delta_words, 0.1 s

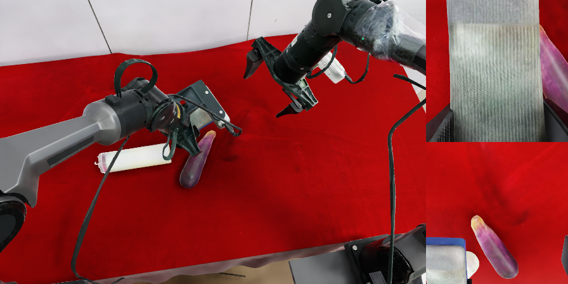R 110 544 370, -35 94 2, 62 25 -75, 99. L -67 605 325, 13 93 34, 57 21 -79, 51. Camera 715, 0 90 43, 100 0 0

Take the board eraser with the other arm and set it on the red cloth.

R right 29 up 6 near 12 tipnear 2 ccw 1 tipright 1 open 1 L left 28 down 4 away 13 tipnear 2 cw 8 tipright 3 close 21
